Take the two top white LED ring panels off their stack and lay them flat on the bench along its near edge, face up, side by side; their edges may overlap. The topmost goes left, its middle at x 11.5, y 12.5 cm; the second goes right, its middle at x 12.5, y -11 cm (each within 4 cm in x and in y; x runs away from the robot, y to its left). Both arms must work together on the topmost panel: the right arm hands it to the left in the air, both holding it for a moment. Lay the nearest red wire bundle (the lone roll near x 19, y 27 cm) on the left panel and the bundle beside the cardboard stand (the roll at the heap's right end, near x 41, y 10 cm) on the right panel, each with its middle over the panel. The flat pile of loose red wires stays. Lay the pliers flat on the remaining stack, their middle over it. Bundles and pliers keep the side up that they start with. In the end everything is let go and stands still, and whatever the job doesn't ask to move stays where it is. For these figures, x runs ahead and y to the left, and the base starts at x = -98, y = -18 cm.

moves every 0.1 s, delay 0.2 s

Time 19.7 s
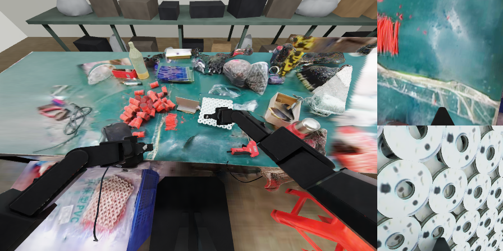C559 R549642354497581559497441581000e600585271 L456620294539582542514540409000e385572219

R504506487
R504505489
R504505492
R504505493
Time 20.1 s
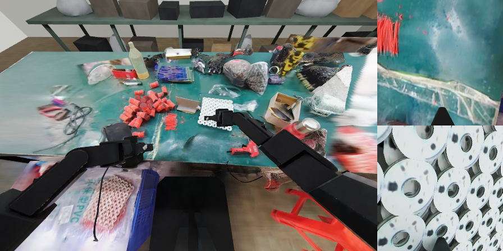C559 R549642351497581559497441581000e601585269 L456620294539582542514540409000e385572219

R504505494
R504505494
R504505494
R504505494
R503504496
R503504497
